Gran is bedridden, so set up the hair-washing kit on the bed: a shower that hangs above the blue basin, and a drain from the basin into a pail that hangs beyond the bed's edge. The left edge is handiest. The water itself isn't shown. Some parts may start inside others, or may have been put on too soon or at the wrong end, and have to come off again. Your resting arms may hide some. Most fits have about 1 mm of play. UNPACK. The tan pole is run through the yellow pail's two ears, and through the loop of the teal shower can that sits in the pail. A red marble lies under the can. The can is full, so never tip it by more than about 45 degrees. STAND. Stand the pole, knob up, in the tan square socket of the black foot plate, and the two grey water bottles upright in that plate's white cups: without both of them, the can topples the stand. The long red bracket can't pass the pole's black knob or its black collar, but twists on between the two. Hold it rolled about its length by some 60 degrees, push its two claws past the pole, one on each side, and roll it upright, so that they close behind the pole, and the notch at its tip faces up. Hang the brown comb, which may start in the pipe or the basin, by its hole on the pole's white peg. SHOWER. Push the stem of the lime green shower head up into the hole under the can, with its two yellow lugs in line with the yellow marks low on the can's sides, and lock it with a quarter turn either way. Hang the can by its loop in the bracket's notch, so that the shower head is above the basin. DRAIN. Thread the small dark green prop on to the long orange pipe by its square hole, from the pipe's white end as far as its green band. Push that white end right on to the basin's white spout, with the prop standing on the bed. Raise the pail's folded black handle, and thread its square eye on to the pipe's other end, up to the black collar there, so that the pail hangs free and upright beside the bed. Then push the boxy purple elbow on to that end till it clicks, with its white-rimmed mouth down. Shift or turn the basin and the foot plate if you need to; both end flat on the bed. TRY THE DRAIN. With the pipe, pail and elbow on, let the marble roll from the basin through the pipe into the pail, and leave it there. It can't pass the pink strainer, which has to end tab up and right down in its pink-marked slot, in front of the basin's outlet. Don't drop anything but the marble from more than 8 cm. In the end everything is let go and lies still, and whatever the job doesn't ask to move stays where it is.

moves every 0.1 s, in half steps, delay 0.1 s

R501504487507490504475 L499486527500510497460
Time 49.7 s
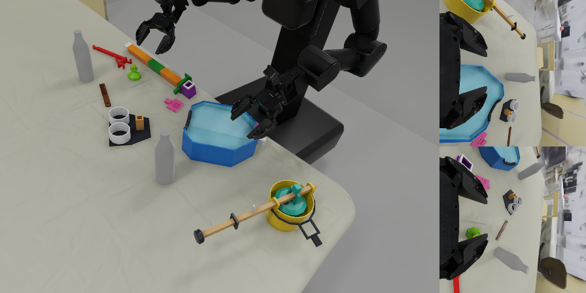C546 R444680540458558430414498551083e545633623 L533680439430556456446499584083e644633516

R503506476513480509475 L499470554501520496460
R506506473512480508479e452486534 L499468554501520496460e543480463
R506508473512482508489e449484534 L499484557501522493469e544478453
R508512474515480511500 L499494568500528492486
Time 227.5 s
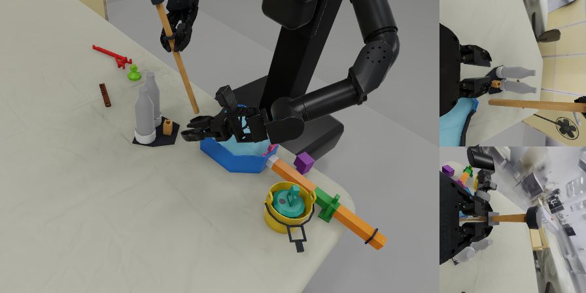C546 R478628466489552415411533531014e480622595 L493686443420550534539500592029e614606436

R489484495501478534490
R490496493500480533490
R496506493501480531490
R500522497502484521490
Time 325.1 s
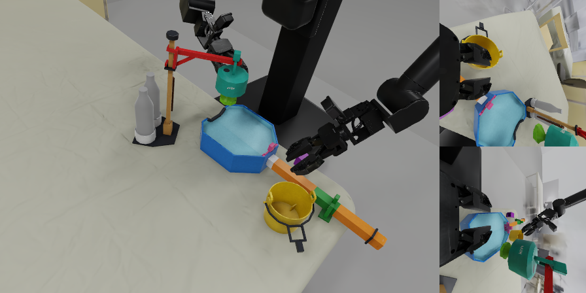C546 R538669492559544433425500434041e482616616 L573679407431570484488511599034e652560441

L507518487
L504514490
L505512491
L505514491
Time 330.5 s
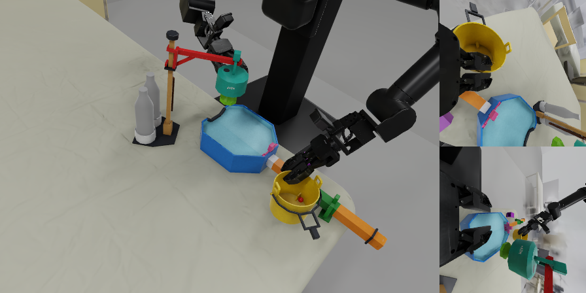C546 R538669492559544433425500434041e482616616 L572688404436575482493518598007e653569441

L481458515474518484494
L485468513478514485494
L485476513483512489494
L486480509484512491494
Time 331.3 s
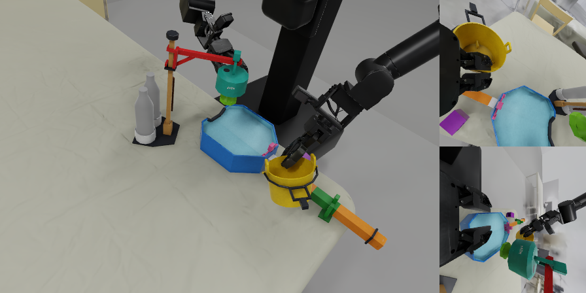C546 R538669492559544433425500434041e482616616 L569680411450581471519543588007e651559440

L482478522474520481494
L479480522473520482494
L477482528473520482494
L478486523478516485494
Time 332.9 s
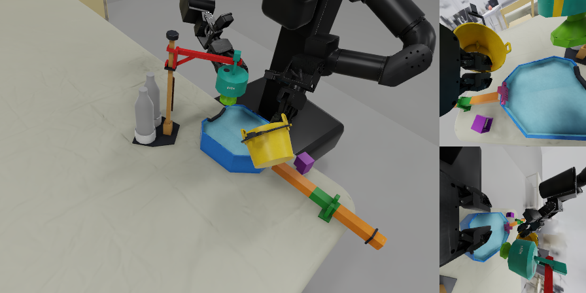C546 R538669492559544433425500434041e482616616 L561675429470577443570558541006e647604449

L479516543
L488512519
L491508513
L493506510e508518524
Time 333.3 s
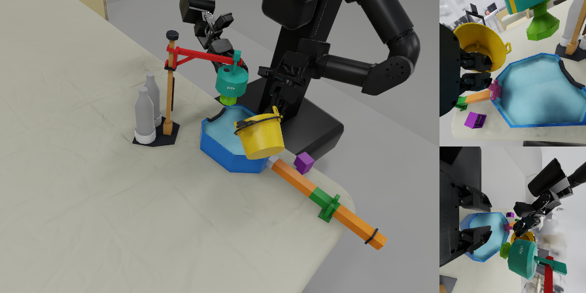C546 R538669492559544433425500434041e482616616 L557678438469575442571559538006e644615454

L493506510e511516527
L495504506
L493504507
L493502504
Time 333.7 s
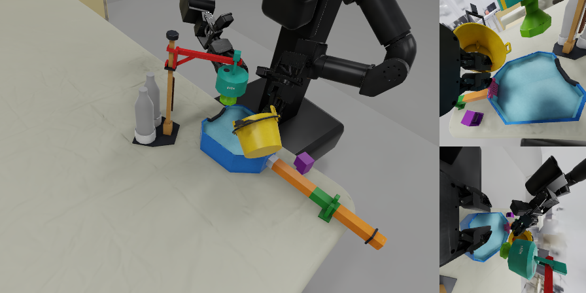C546 R538669492559544433425500434041e482616616 L556680440469575442572559538006e644618458

L496500502
Le507502510
L497496497e507502510
L498496496
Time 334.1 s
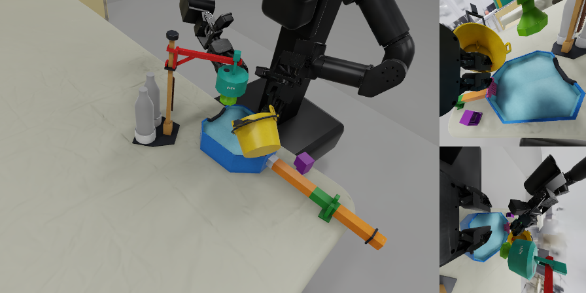C546 R538669492559544433425500434041e482616616 L556681441470575442572558538006e644619459

L496494496
L496494496
L497494497
L497496497
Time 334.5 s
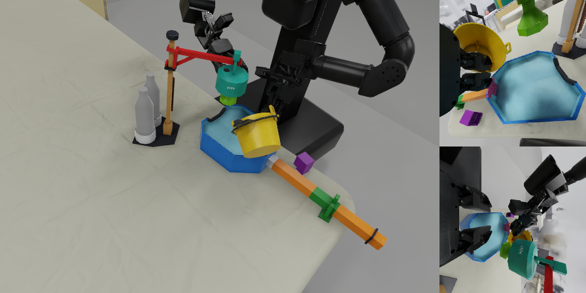C546 R538669492559544433425500434041e482616616 L556680441469575441572559538006e644619460

hold
hold
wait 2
L501506501491500497494
L501512501481502494494
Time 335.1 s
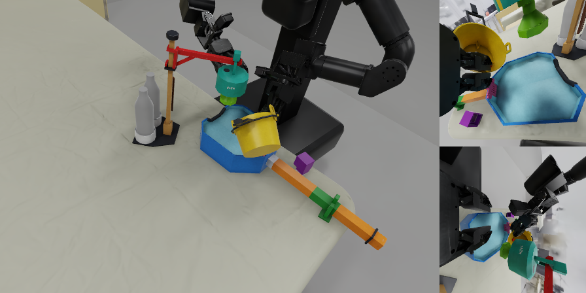C546 R538669492559544433425500434041e482616616 L555680440469574440571560537006e644620461

L503520506480502492495
L504520507479502494495
L504518507479500494495e500530547
L504518507481500494495e500528547
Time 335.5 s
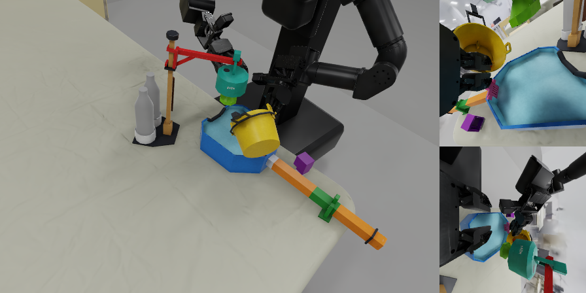C546 R538669492559544433425500434041e482616616 L555682441471565429574562526006e642625467

L504516504484500493495
L503514503483500492495
L503512503483500495495
L502512504483500495495
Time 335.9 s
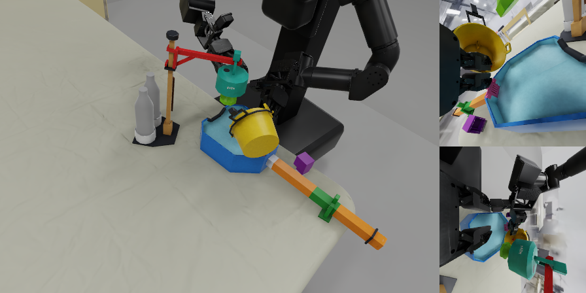C546 R538669492559544433425500434041e482616616 L556684441473556422577561518006e641630474

L502510504484498493495
L502512504486498495495
L501508501491500497495
L503504503
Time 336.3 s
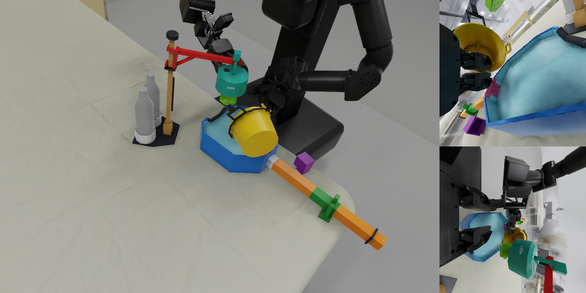C546 R538669492559544433425500434041e482616616 L556686442475548416579560511006e639633479

hold
hold
hold
hold
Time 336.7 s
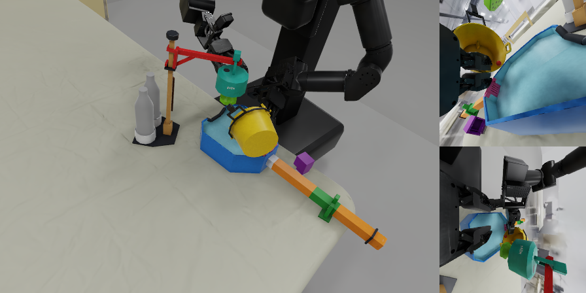C546 R538669492559544433425500434041e482616616 L556686442475548416579560511006e639633480

hold
hold
hold
hold
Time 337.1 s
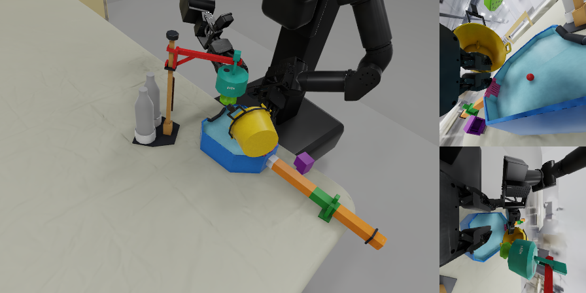C546 R538669492559544433425500434041e482616616 L556686442475548416579560511006e639633480

hold
hold
hold
hold
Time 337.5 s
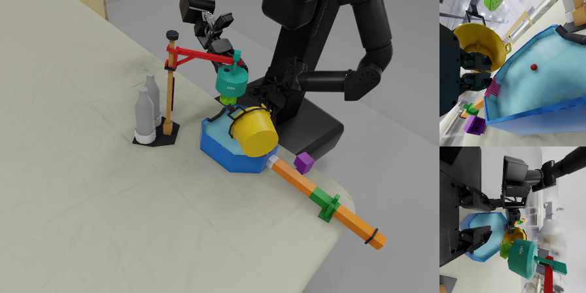C546 R538669492559544433425500434041e482616616 L556686442475548416579560511006e639633480

hold
hold
hold
hold
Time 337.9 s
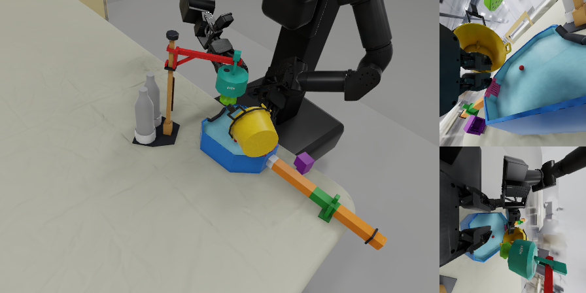C546 R538669492559544433425500434041e482616616 L556686442475548416579560511006e639633480

hold
hold
hold
hold
